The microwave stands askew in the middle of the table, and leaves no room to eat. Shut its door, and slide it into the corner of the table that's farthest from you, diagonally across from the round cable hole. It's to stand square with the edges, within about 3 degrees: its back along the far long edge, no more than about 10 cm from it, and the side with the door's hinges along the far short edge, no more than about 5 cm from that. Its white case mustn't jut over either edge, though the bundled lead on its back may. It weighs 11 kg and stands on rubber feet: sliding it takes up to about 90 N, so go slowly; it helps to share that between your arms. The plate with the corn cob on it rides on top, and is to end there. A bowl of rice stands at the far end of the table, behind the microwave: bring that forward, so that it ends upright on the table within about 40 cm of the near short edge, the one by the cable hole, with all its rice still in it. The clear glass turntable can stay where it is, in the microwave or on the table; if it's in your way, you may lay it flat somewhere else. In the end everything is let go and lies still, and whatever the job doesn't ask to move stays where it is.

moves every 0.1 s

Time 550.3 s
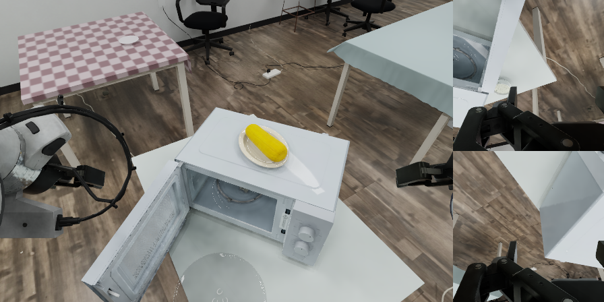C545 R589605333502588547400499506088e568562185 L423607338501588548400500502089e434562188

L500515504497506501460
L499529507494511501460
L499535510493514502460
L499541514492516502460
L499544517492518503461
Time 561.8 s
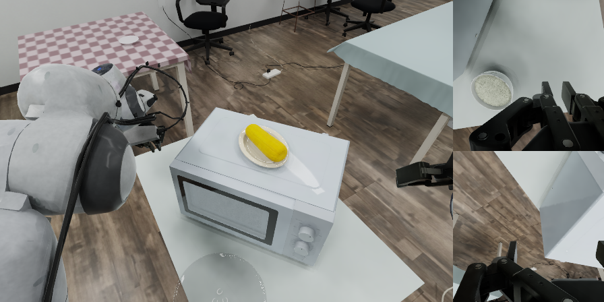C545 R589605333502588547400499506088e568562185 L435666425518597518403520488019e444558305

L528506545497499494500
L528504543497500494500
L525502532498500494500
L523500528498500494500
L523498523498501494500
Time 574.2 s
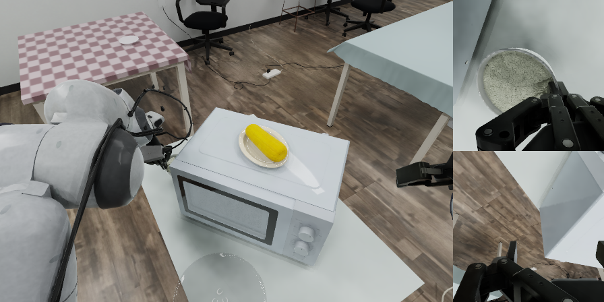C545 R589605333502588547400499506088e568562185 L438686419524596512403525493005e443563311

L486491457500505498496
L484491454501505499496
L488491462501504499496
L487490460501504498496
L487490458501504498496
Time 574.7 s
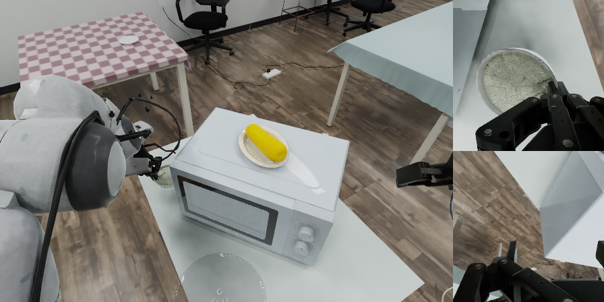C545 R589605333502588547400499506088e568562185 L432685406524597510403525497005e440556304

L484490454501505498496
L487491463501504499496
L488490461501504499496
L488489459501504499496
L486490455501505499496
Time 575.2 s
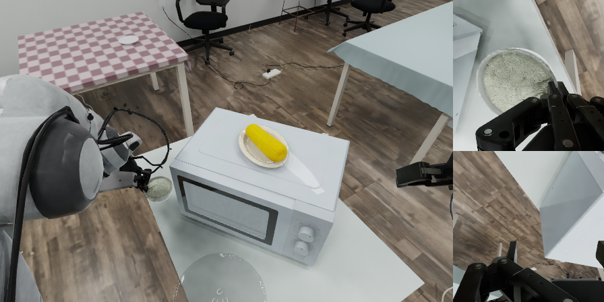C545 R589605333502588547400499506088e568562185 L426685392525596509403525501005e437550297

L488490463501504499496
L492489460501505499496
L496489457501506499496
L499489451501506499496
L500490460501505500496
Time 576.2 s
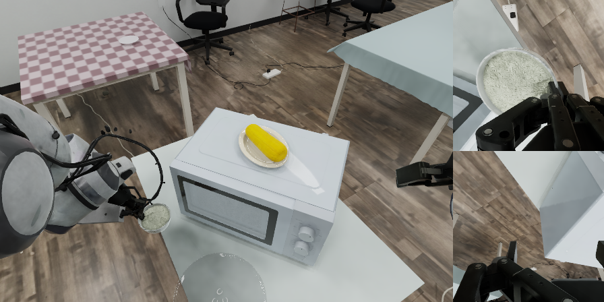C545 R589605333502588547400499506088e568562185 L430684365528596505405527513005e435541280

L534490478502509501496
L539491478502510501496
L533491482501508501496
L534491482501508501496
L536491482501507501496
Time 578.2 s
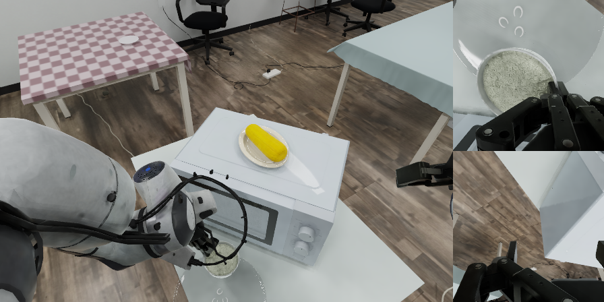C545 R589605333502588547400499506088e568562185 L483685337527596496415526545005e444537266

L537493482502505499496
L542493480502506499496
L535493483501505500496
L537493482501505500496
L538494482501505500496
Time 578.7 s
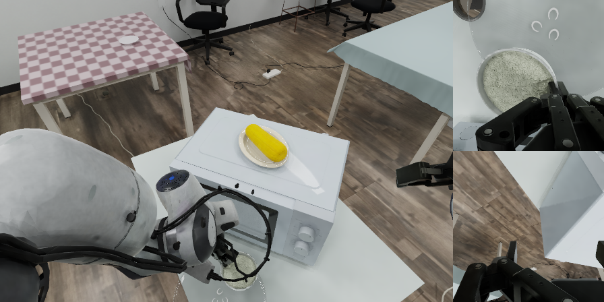C545 R589605333502588547400499506088e568562185 L496685330527596494419526552005e447537264

L542495480501506499496
L536495484501504499496
L538496484500504499496
L540497484500505500496
L546498483500506500496
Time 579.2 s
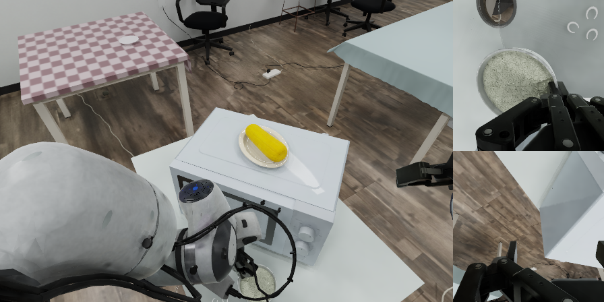C545 R589605333502588547400499506088e568562185 L507685322526596492423526559005e449537263

L541499488500505499496
L543501488500505500496
L545502487500506500496
L549503485500506500496
L543503488500505500496
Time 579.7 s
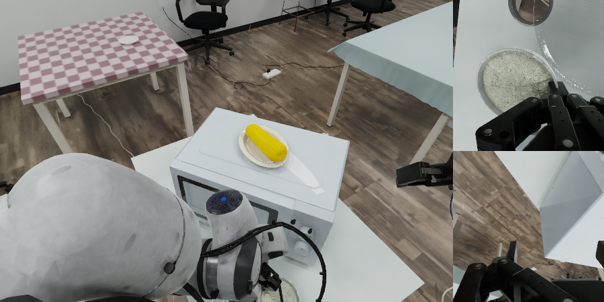C545 R589605333502588547400499506088e568562185 L521685314526596491428526564005e453537263

L542505488500506500496
L540507490499506501496
L538508491499506501496
L536508492500505501496
L528512496500503500496
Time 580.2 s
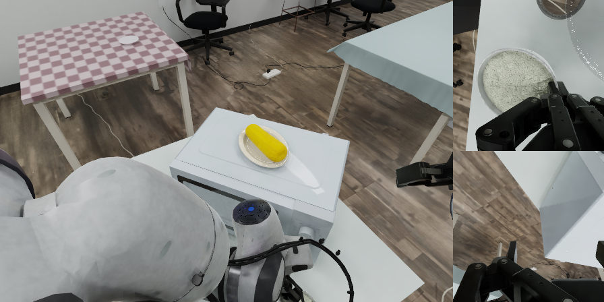C545 R589605333502588547400499506088e568562185 L531687308525596489433526569005e458539266

L520514499
L514515502
L512514503
L513512503
L513508503
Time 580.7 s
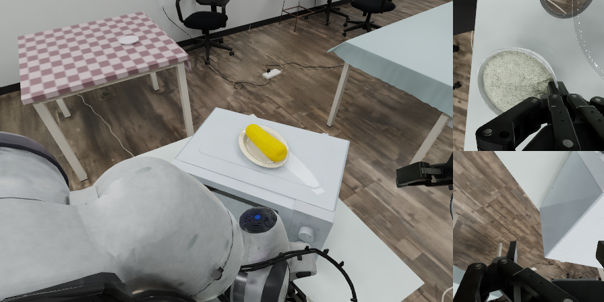C545 R589605333502588547400499506088e568562185 L533692308524596489432525569005e461541270

L513507502
L513507502
L512508502
L512506502
L512504503
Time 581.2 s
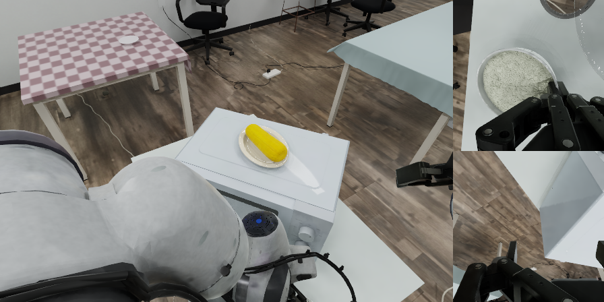C545 R589605333502588547400499506088e568562185 L533694308524596489432525569005e463543272

L512502503
L512500503
L511500503
L511500503
L509500503
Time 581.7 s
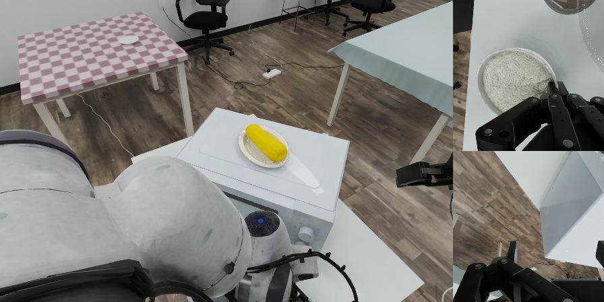C545 R589605333502588547400499506088e568562185 L535694308525596489433525570005e464543272

L506501502
L503501501
hold
hold
L498499500
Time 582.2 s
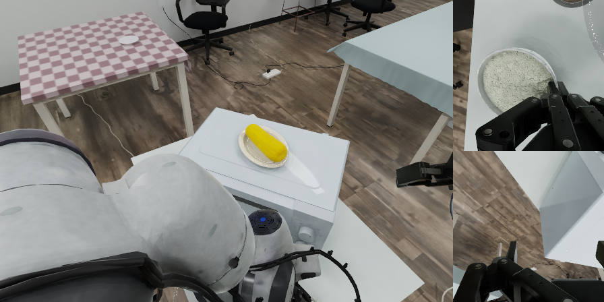C545 R589605333502588547400499506088e568562185 L536695308525596489433526570005e465544274

L499498500
L499498499
L499498499
L499498499
L499499499
L499499499
L499499499
R497510501498492501460 L499499499500500500514
R495520502496484502460 L499499499500500500514
R492529503494477503460 L499499499500500500514
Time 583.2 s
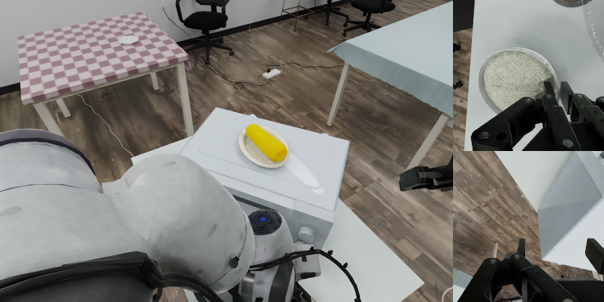C545 R589607333499589546400499499062e570561185 L536695308526596489433526570017e464544273

R489535505493473505460 L498499499
R487536506492472505464 L495485501
R488534507492473504473 L492470502
R490526506494479503489 L491468501
R492523506494480502500 L482463505501499502500
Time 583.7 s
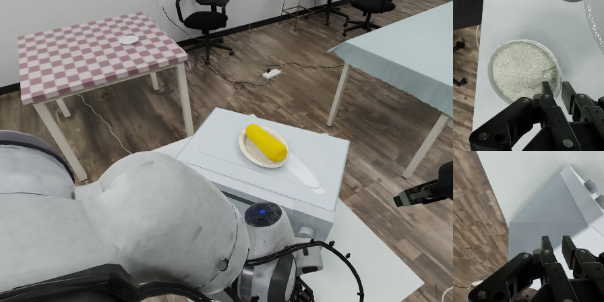C545 R586619334481591537405493469019e583557191 L537688309527595488434528570019e461541270

R493521506494480502500 L472463509503498503500
R494518506494482502500 L469469509503498504500
R495518506494482502500 L461476514505496504500
R495518506494482502500 L456483517507495505500
R494519506494482502500 L451488521508494505500
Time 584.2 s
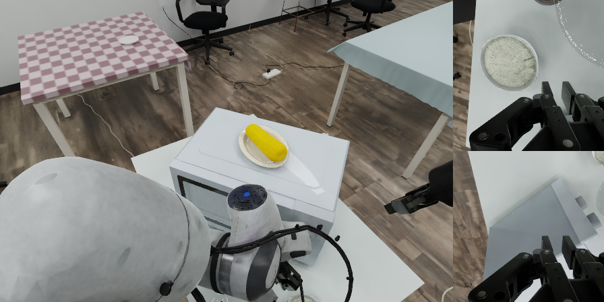C545 R584626335472592528414489450019e590553198 L528678315527596494432523570019e451537260

R495515506495486502500 L459492517507494505500
R495515506495486502500 L460492519508494504500
R495516505495484502500 L460491521509494504500
R494518505494483503500 L457490524510493504500
R495514505495486503500 L463491520509494504500
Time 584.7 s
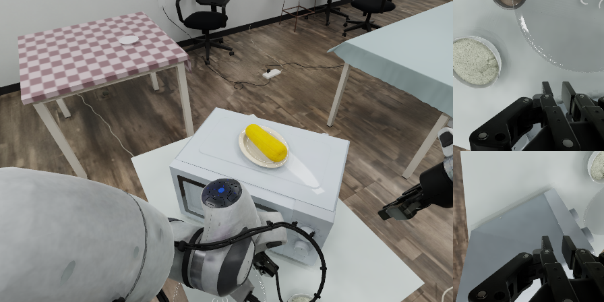C545 R583633335467593518424485436019e595549206 L515674323523597504427515567019e446535254

R494515506495486503500 L462490520509494503500
R494515506495484503500 L461489521509494503500
R493517505494483503500 L457488524510493503500
R494514505495486502500 L463490519509494503500
R494515506495486502500 L463489520509494503500
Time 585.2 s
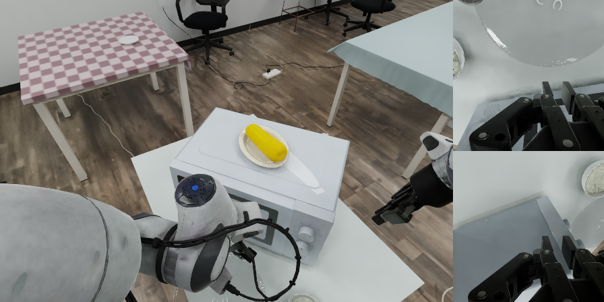C545 R582639336463592508437481425019e598546215 L502671332520597515423506563019e442535248

R493516506495485502500 L462488520509494503500
R493517505494483503500 L459487523510493503500
R494514505495486503500 L465489519509494503500
R493514507495487502500 L464489519509494503500
R491514507495487502500 L464489520509494503500
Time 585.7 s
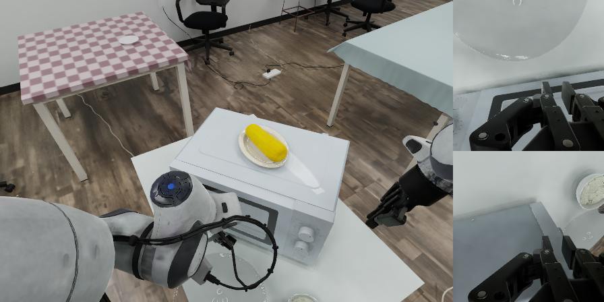C545 R580644337460592498451477416019e599542225 L489667340516595526419498558019e440535244

R489515507495487502500 L461487522510494503500
R491512507496489502500 L468490518509495502500
R488512509496493501500 L467489518509495502500
R485511510497496501500 L466489519509495502500
R481512511498497501500 L462487522510494503500
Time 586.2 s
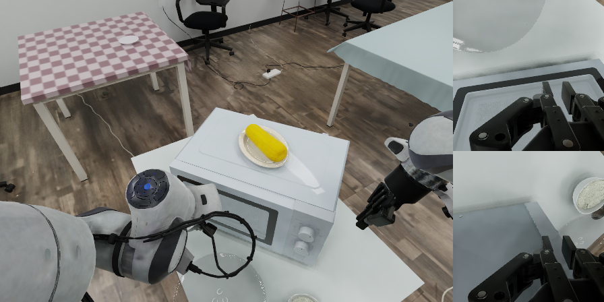C545 R575648338459591491459473413019e598540235 L477663349512592536415491552019e440535241

R484510510 L469489518508495502500
R483511512 L468489519509495502500
R482511513 L468488519509495502500
R479511514 L464487522510495503500
R483510512 L471490517508496503500
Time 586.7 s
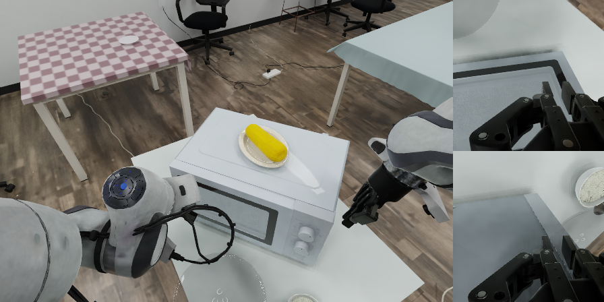C545 R568651341459591490460473412019e596539240 L463659357507588546412484544019e441535241

R489508509 L479492521507497503500
R495506507 L489494523506499502500
R498503506 L494495526505499501500
R499502506 L499497524504499500500
R499502506 L505500524
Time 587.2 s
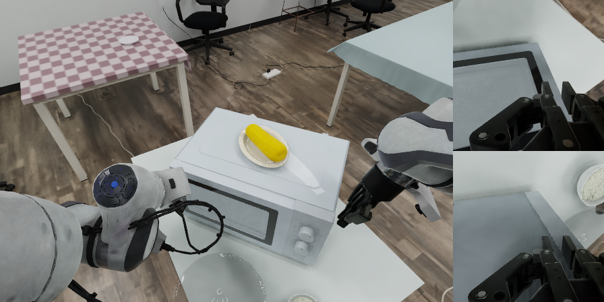C545 R567652342460591490461472412019e595538242 L457656363502585552411478540019e445535243

R499502506 L510503523
R499502505 L513505522
R499503504 L513506521
R499502502 L513506520
L512505519
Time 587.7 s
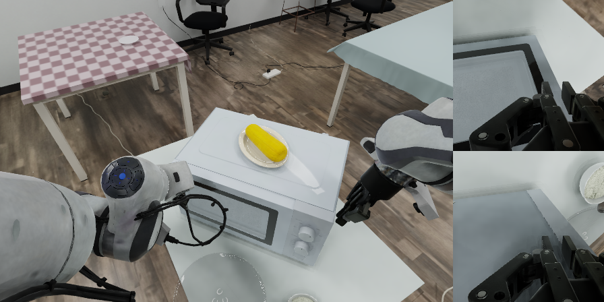C545 R566653343459591490461472412019e594538244 L458656368502585553411477540019e447535247

L512505518
L512504516
L511504513
L510504511
L509504509
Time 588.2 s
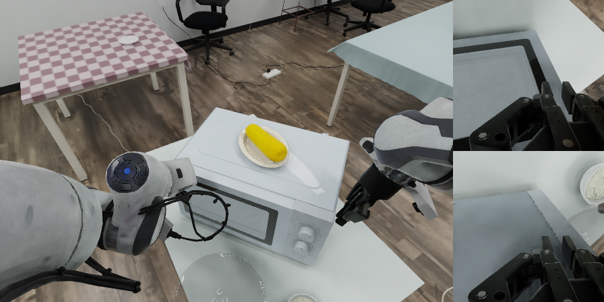C545 R566653343459591490461472412019e593538244 L459656370502585553411477540019e447535250

L508504508
L508504508
L508504508
L507504508
L505504506
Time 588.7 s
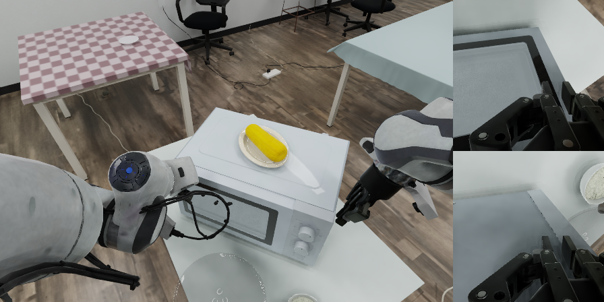C545 R566653343459591490461472412019e593538244 L461656372503585553411478540019e447535252

L503502504
L501501501
hold
L499498498
L498497498
L498497498
L498497498
L498498498
L498498498
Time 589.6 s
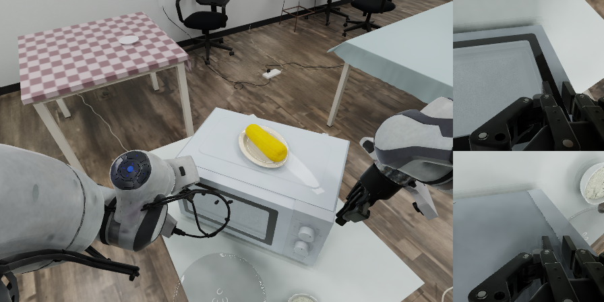C545 R566653344459591490461473412019e593538244 L461657373504585553411480540019e446535254

L498498498
L498498498
L499498498
R501501498 L499498498
R500501498 L499499497
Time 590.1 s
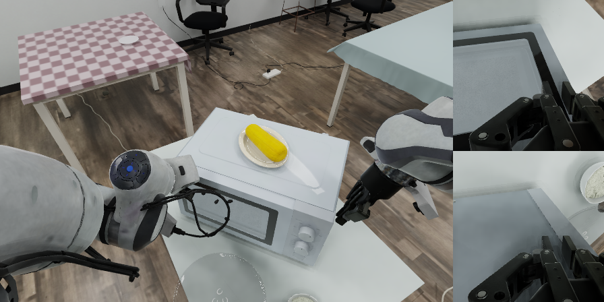C545 R566653344459591490461473412019e594538244 L461657373504585553411479540019e446535254

R500501498 L499500497
L499501497
L500501497
L501501498
hold
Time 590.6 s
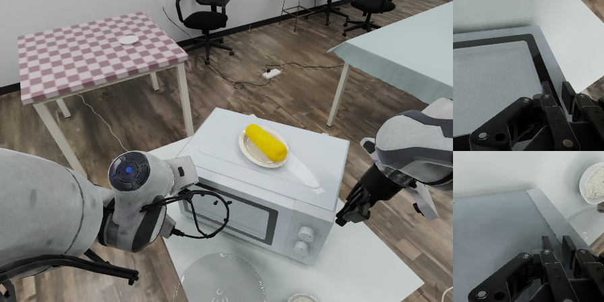C545 R566653343459591490461472412019e594538244 L461657372504585553411479540019e446535253

hold
hold
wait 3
R493498503 L503497508
R486497506501500501500 L506494515501500499500
R482495507 L508490519503500499500
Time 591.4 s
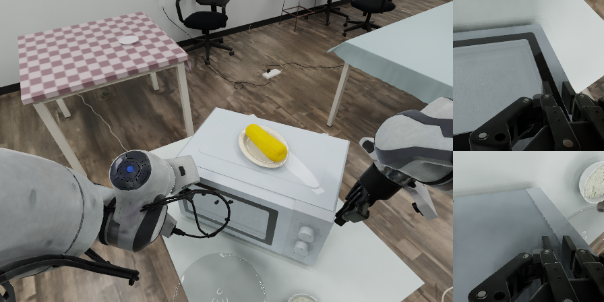C545 R565652343459590490461472412019e594538244 L462656373504584554411479540019e446535253

R480493508501501502500 L508488522504500498500
R474489510502502504500 L509483526505501497500
R466484512503502506500 L511476533508501496500
R428461517505503515500 L524440565518503493500
R390437522508504523500 L536404597528504489500
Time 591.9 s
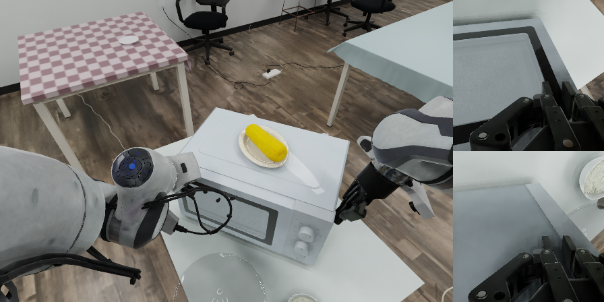C545 R564652344458590490461473412018e593538244 L462655374504584554410479539019e446535253

R390437522508503523500 L536404597528504489500
R500500500500500500500 L500500500500500500500
R500500500500500500500 L500500500500500500500
R493498503 L505492508503501499500
R487496505 L507486514505501499500
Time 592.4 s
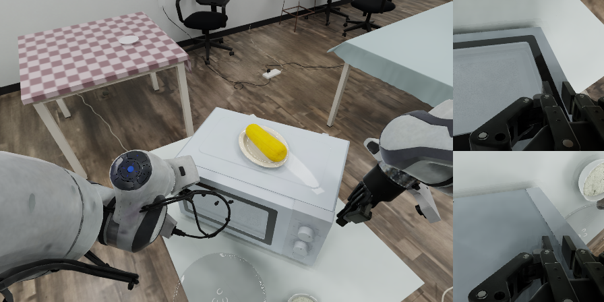C545 R566652343457590491460472412018e594538242 L461656372503585553410479539019e446535252

R489497504 L505491511503501499500
R492498504 L504495508
R493498504 L504497506
R495499504 L503497506
R497499504 L503498506
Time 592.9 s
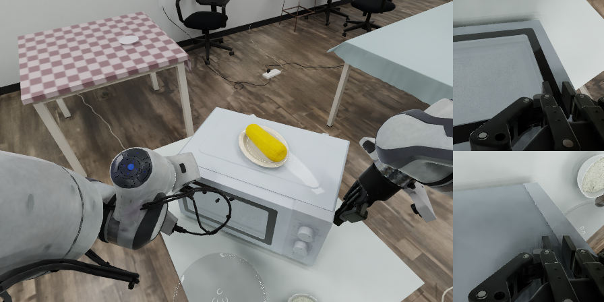C545 R564652343456589491462472412018e594538243 L462654374503584555410478539019e447535251

R499499504 L502499504
R500499504 L502501503
R500499504 L501502502
R500500503 L501503501
R500500503 L501503501
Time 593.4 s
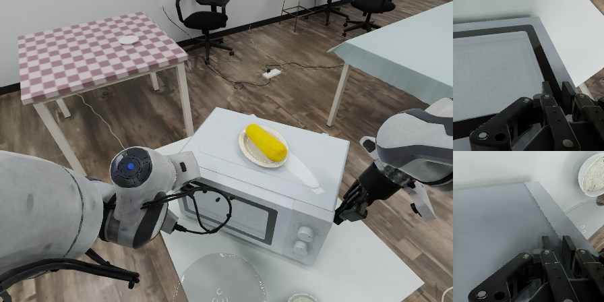C545 R563651344456589491461472412018e594538243 L462653374504583555411478539019e447535252

L501503501
L501503501
L501503501
R492497502 L504495510501501499500
R484493505 L507487518502501498500
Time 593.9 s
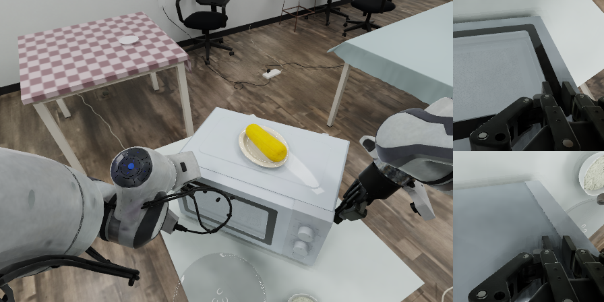C545 R563651344456589492461472412018e594538243 L462654375504583555410479539019e446535252

R474488508501500501500 L509480525504502497500
R464483511502500503500 L513472533506502497500
R427462517505501510500 L524439564516503493500
R391441523508502518500 L535406595526504490500
R391441523508502518500 L536407595526504490500
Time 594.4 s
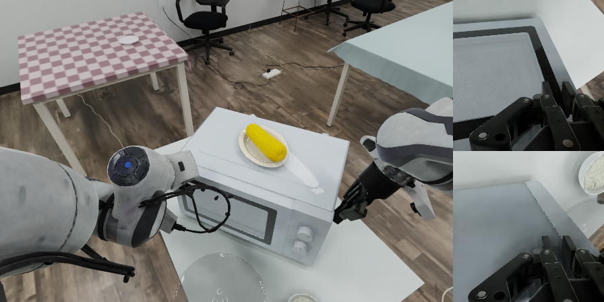C545 R563651344455589492460472413019e594538243 L462653375505583555410480539019e445535253

R500500500500500500500 L500500500500500500500
R500500500500500500500 L500500500500500500500
L502500499
L502498500
L502498500
L502498500
L502499500
R493497502 L505492508501502501500
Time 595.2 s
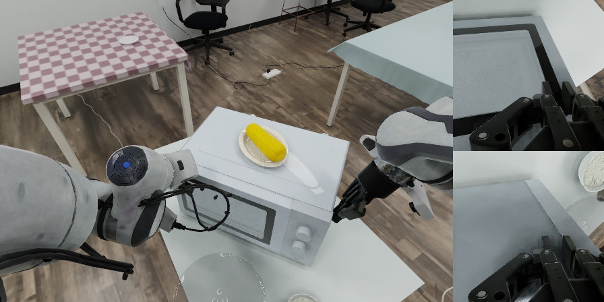C545 R563651344454589492460472413019e594538243 L462653376506583556410480539019e444535253

R486493505501500498500 L508486516502503501500
R475488507502500500500 L511479523504503500500
R465483510503500502500 L514471532506503499500
R428463515505501510500 L526439563516504495500
R392443521508502517500 L537406594526505491500
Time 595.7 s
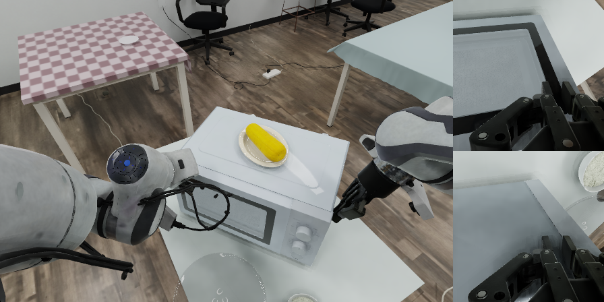C545 R562650344455589492459471413019e594538243 L462652376506583556410480540019e444535253

R392443521508502517500 L538407594526505491500
R500500500500500500500 L500500500500500500500
R500500500500500500500
R491498501 L502493506
R497501499 L501495504
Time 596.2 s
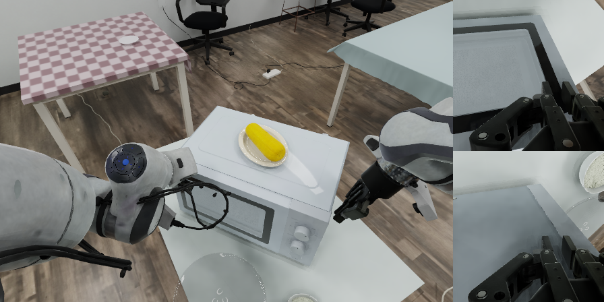C545 R565651344455589492458471414019e594538243 L461652377506583556410480539019e444535254

R502502498 L500498501
R503502497
R503502497
R503502497
R497506497499499497500 L500500500498501501500
R492511496499499495500 L500500500496502502500
R488509498499499496500 L501497504497503502500
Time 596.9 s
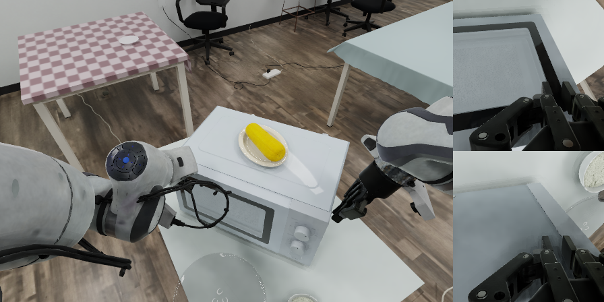C545 R563651344456589492458472414019e594538243 L462652377506583555411480540019e444535254

R487507500500499497500 L503493509499503501500
R488504502500499499500 L503490512502503501500
R486501503501500500500 L505487516503502500500
R476494506502500503500 L508479525506502499500
R466488509503500505500 L512472533508502498500
R429464516506501513500 L524440564518504494500
